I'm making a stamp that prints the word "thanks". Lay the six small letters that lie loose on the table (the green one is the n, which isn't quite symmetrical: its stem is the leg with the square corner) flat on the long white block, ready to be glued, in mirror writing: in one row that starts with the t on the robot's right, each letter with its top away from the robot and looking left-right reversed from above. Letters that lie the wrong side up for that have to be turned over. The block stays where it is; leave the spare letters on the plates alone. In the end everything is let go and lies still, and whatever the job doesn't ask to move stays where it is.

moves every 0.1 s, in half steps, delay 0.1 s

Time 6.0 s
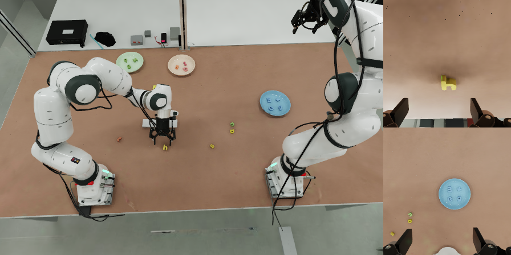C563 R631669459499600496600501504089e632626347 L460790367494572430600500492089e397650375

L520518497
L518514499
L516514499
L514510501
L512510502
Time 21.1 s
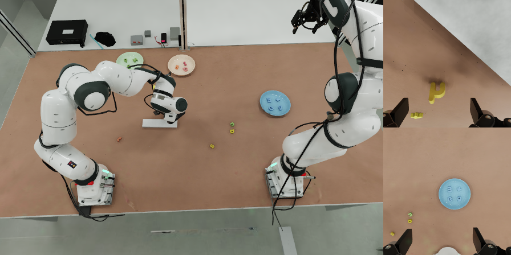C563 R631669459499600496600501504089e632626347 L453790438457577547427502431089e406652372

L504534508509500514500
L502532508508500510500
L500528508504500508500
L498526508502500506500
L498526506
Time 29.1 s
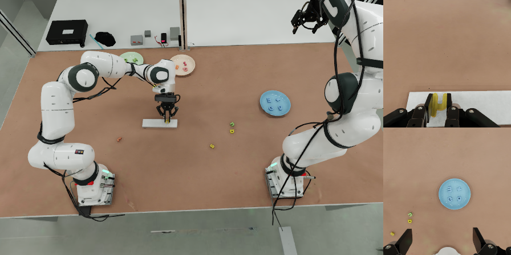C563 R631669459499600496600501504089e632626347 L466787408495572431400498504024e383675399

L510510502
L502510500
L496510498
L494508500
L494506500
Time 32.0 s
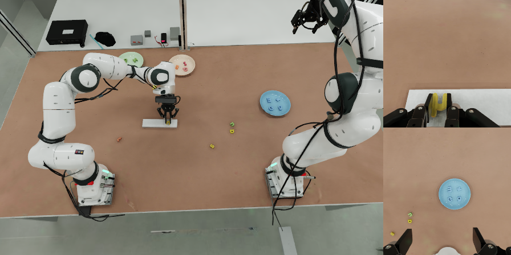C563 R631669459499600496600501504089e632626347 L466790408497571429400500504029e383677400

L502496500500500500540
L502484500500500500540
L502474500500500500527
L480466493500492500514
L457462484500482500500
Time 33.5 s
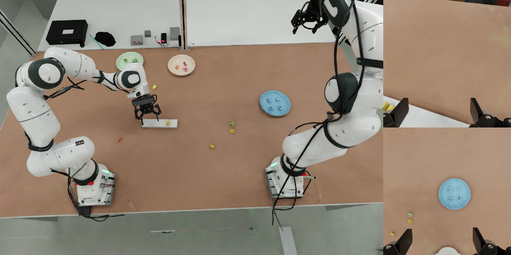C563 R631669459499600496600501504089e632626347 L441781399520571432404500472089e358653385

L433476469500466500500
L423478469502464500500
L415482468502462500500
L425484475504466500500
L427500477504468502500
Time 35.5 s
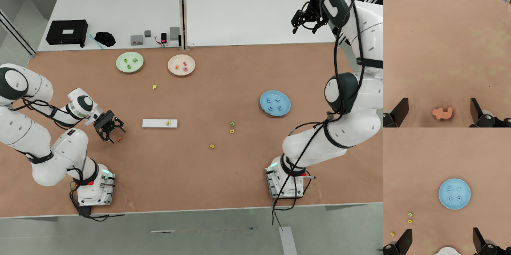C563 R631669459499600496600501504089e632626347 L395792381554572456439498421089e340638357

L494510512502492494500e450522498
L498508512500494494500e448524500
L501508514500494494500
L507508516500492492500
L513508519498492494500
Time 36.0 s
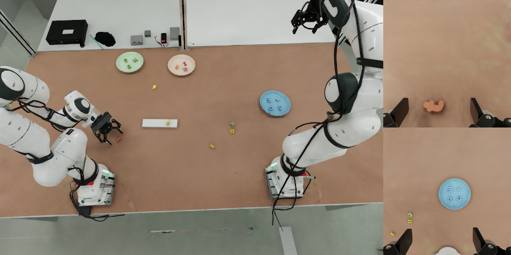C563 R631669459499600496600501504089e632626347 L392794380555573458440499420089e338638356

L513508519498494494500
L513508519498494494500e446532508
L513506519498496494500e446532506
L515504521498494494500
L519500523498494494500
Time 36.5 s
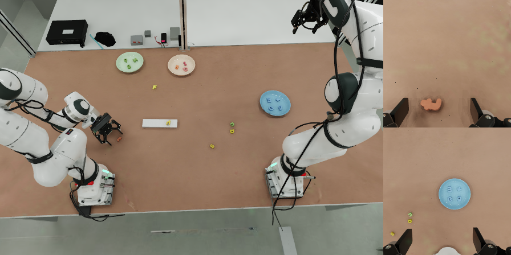C563 R631669459499600496600501504089e632626347 L391795379555573458440499420089e334640356

L519500523498494494500
L517498523498494496500
L515498523500496496500
L511496520
L507498514
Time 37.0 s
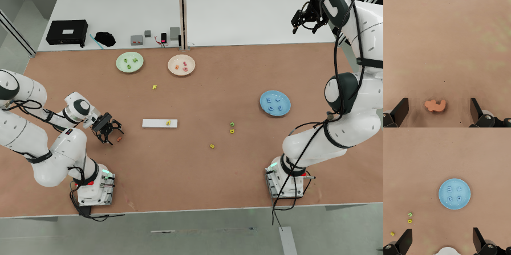C563 R631669459499600496600501504089e632626347 L393795381557572459442499419089e331642356

L502498506
hold
L496500496
L496500496
L496500496
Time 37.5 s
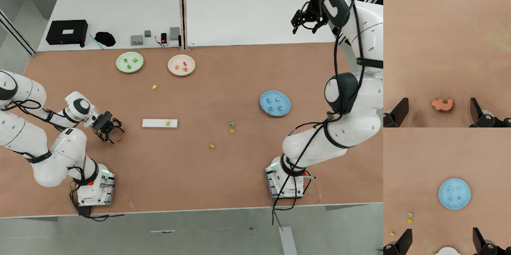C563 R631669459499600496600501504089e632626347 L394795383558571460443500418089e329643357

L496500496
L496500496
L498500496
L498500496
L498500496
L496500494500502500460
L496500494500504500460
L496500494500504500460
L496500494500502500460
L496500496500502500460
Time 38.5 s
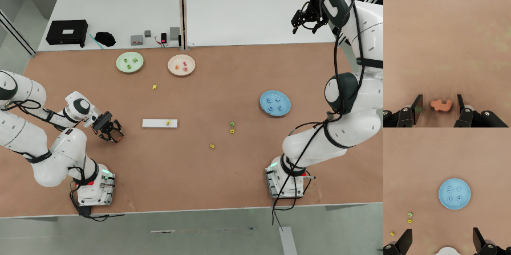C563 R631669459499600496600501504089e632626347 L394795382558571459442500418050e329643357

L496500498500502500460
L496500498500502500471
L496500498500502502471
L496500500500502502471
L496502500
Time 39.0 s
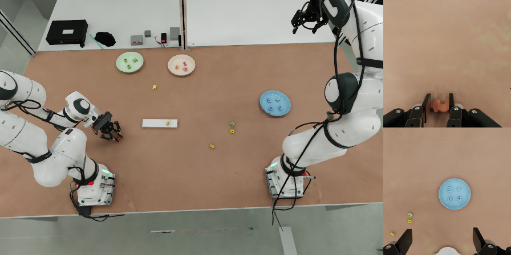C563 R631669459499600496600501504089e632626347 L394795382558570459442500419030e329643356

L496492500
L496484500
L496470502e517476469
L498456504e526466457
L501452518506496508490
L503456530509492516490
L512468551517490529490
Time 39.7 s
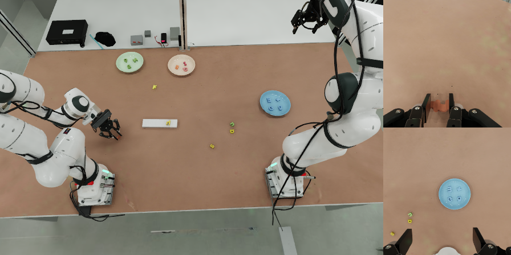C563 R631669459499600496600501504089e632626347 L394789383556571459439502420030e333640352

L517478565522490539490
L519494579528488547490
L519502585530488551490
L516508589530488551490
L516506595530486551490
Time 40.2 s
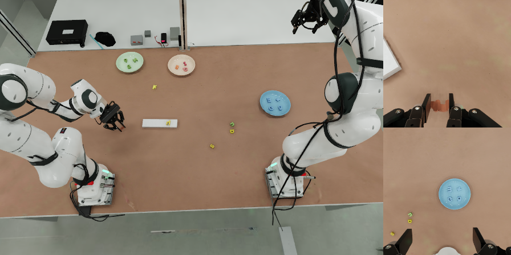C563 R631669459499600496600501504089e632626347 L399785396540587472441501419030e351632347

L518504603532486549490
L521500611534486549490
L519498617534490553490e534510537
L513502619534492557490e475520565
L519498627536488556490e416528595
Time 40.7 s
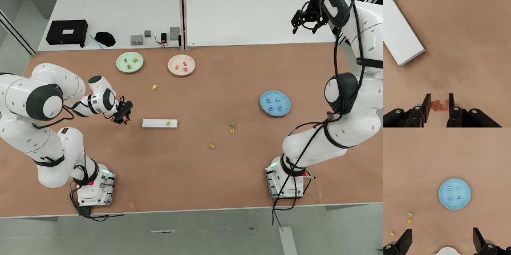C563 R631669459499600496600501504089e632626347 L403787409514598489444499417030e378629346

L530486645540486552490e375530617
L538472640539486536490e353522608
L554464652545486534490e357528614
L553464634541488524490e364524600
L556468636541488528490e381534609
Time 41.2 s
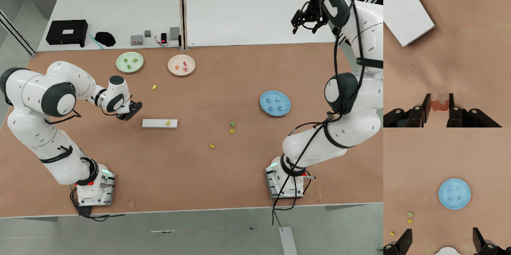C563 R631669459499600496600501504089e632626347 L402790418486599499446492416030e385632352

L555474632537488530490e397544618
L553478630535490531490e411552626
L551482626533490529490e410558632
L551482622531492529490e408562638
L551480614529492525490e400564640
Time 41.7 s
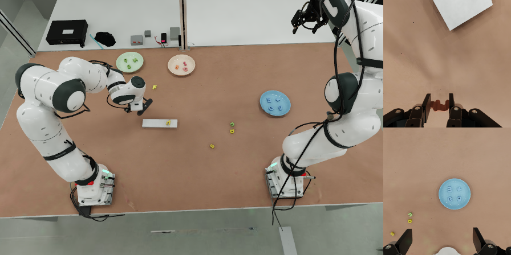C563 R631669459499600496600501504089e632626347 L406789434464592515450494414030e391637359

L552478610529492523490e394566642
L550476604529492521490e386566641
L548474598527494519490e378566643
L546472592525494515490e372562643
L547472586525494513490e366560645
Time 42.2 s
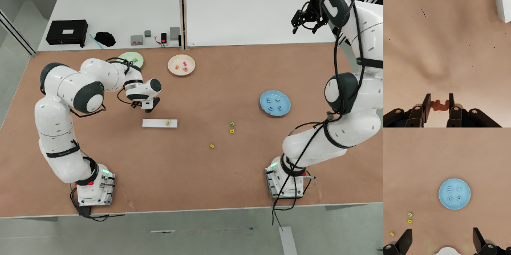C563 R631669459499600496600501504089e632626347 L409789445446581523452493412030e402645365

L545470580524494511490e358558644
L543470574522496509490e354554644
L543478568520496505490e348554646
L541488564520496503490e346554648
L538492556518496501490e340552648
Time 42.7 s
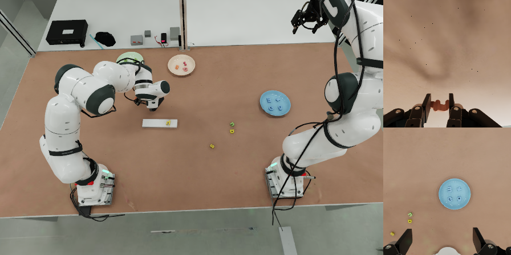C563 R631669459499600496600501504089e632626347 L412790452437573527454493412030e409651368

L536494552516496499490e336548647
L534490545514498495490e328542645
L534486543514498493490e322534641
L534480539514498493490e316528639
L534478539514498491490e314526636
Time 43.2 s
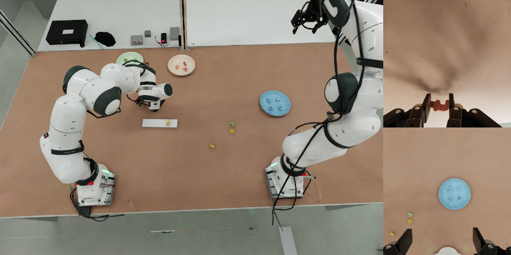C563 R631669459499600496600501504089e632626347 L412794454434570528454493412030e413656370

L536474540514498491490e312524636
L536472538514498491490e312522634
L537476536512498491490e312522636
L535480533512498491490e312524636
L535484531512498491490e312526638
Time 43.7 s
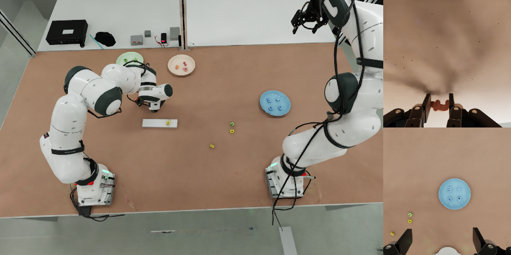C563 R631669459499600496600501504089e632626347 L412795454434569529454493411030e413656371

L535488531512498489490e312526638
L535490529512498489490e312526640
L535492529512498489490e312528640
L535494529512498489490e312528640
L535494527512498489490e312528640
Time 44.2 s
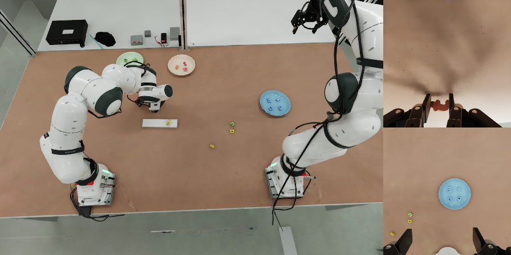C563 R631669459499600496600501504089e632626347 L411795454434569529454493411030e413657371

L535494527510498488490e312528640
L535494527510498488490e312528642
L535494527510498488490e310528642
L535494527510498488490e310528642
L533494527508500490490e310528642
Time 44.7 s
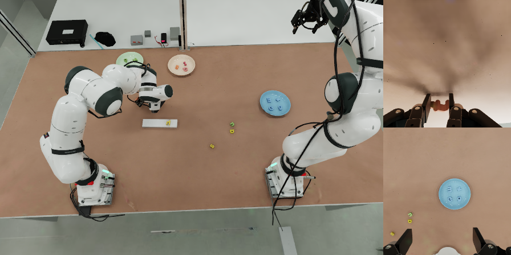C563 R631669459499600496600501504089e632626347 L412795454434569529455495411030e413657371

L527494523506500492490e310528640
L513492517e310526640
L504492508e308524640
L496492502e306522638
L494492500e306520638
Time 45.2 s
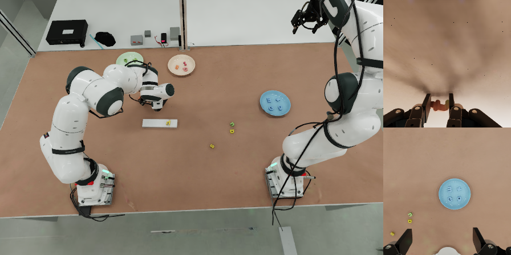C563 R631669459499600496600501504089e632626347 L416795458437571532455500411030e414658371

L492492498e306520638
L492492498e306520638
L494492498e306520638
L494492498e306520638
L496492498e306520636
L498494498e308520636
L498494498e308520636
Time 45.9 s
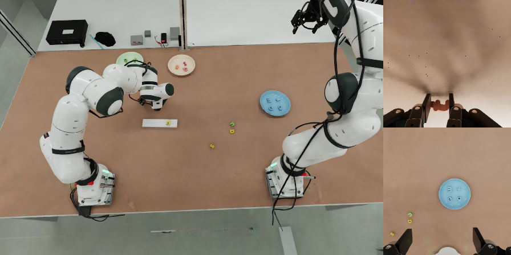C563 R631669459499600496600501504089e632626347 L416795458437571532455500411030e414658371

L500494498e308520636
L500494498e308520636
L500494498e308520636
L500496496e308522636
L500498496e308522636
L500500494e310524638
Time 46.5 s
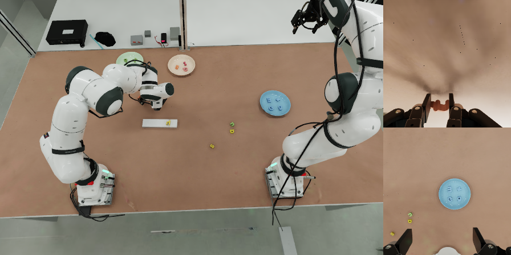C563 R631669459499600496600501504089e632626347 L416794458437571532455500410030e414657371

L498502494e310524638
L498502496e310524638
L498502496e310524638
Le310524638
Le310524638
Le310524638
Le310524638
Le310524638
L500500500500500500540
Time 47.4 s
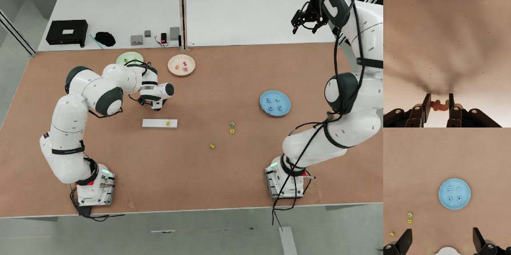C563 R631669459499600496600501504089e632626347 L416795457437571532455500411030e414657371

L500500500500500500540
L500498500500500500540
L500494500500500500540e525502477
L500484500500500500536e527496467
L502474498500500500522
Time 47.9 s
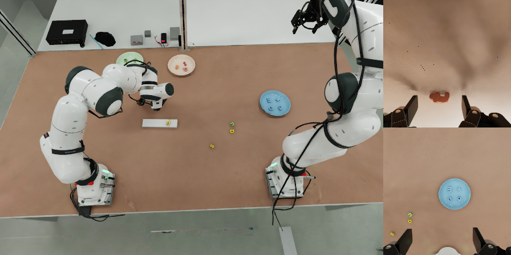C563 R631669459499600496600501504089e632626347 L415794458436570532455500411074e414657370

L506472494500490498509
L506472492500480496500
L500466492498464496500e531510475
L498456498498452498500e539522480
L504454506500446500500
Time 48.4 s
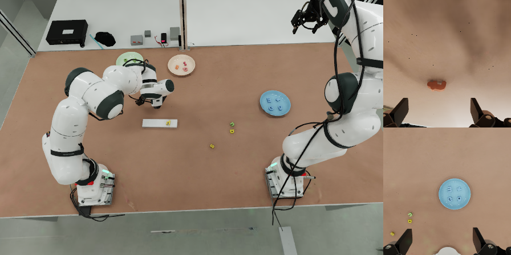C563 R631669459499600496600501504089e632626347 L414788456434571525463499407089e416656366

L514460511502446502500
L517482515502444502500e553568514
L515498517502444502500e559584522
L513514521502444504500
L515520523504444506500
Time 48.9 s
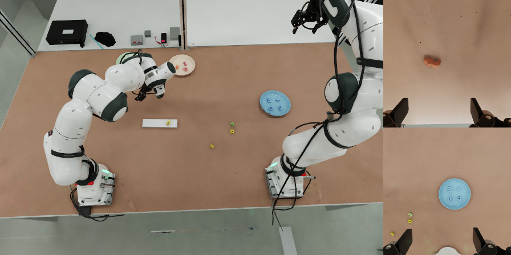C563 R631669459499600496600501504089e632626347 L413778454431572500498499400089e419658366

L519524521504444506500
L521526523504442504500
L519526523504442502500e528610557
L519526523504442502500e520610559
L519524521504442502500
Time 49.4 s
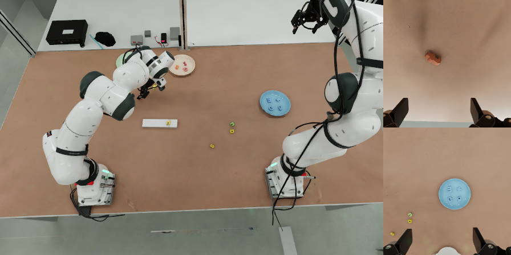C563 R631669459499600496600501504089e632626347 L412778454434571475533498406089e422669374

L523524519504444504500
L525526519504444504500
L523526519502442502500
L523528519502442502500
L523528517502444502500
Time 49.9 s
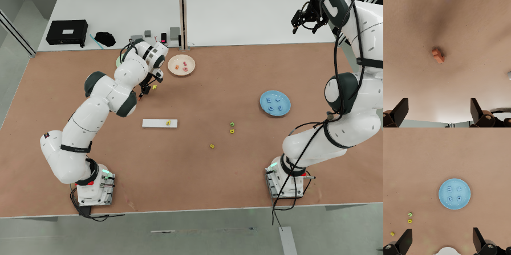C563 R631669459499600496600501504089e632626347 L412778454446570453565499424089e419680383

L525528515502444502500
L527530513502444500500
L530528511502444500500
L528528509500446500500e460570542
L526526509500446500500e462560536
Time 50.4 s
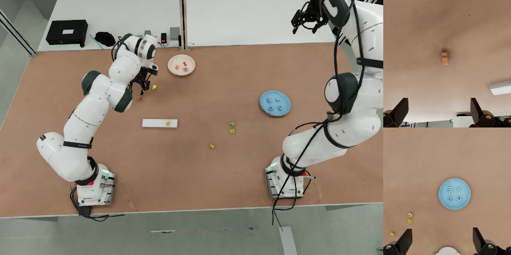C563 R631669459499600496600501504089e632626347 L412778455467570437588500453089e410688393

L524526509500446502500
L522526509500446502500
L524524507500446502500
L522522507500446502500
L522520503500444502500
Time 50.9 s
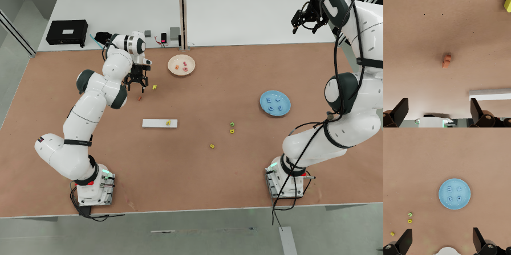C563 R631669459499600496600501504089e632626347 L413779456491571430599500486089e403690397

L520518501500442500500
L522514499500442500500
L522508499500440498500
L524504499502438498500
L524516499502438498500e513456481
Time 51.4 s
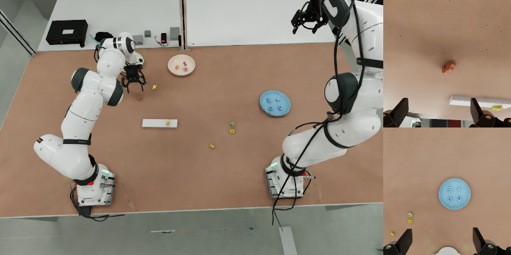C563 R631669459499600496600501504089e632626347 L413781457513570430598501520089e399687398

L524528499502438498500e517462481
L522538499502438500500
L522546499502438500500
L522542499502438500500
L520536499502438500500
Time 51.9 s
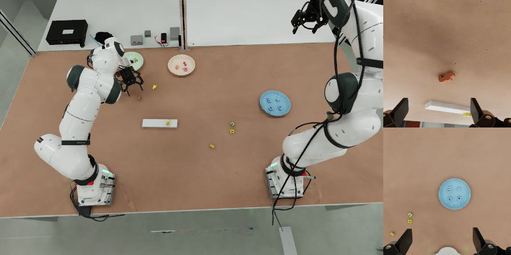C563 R631669459499600496600501504089e632626347 L413786457538570440585500553089e399681396

L518528501502438500500
L518522503502438500500
L518514505502452502500
L516510505502456502500
L516510509502456502500
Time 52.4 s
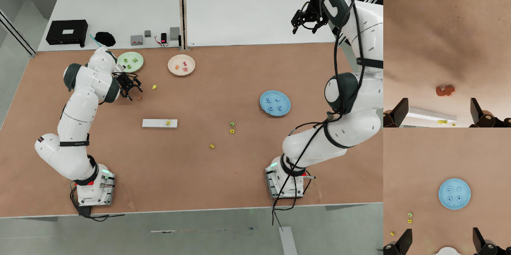C563 R631669459499600496600501504089e632626347 L414792456555570455563501578089e399675394

L516512511502460502500
L512512510502466502500e525488481
L510510510502476500500
L509508512504484502500
L509508514504488502500
